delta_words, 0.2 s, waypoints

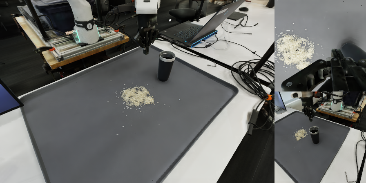R 44 301 538, 3 100 1, 75 -3 66, 3. Camera 463, 1 72 69, 100 -2 0

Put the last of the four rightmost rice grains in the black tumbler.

R right 66 up 22 away 6 ccw 2 tipleft 2 close 3
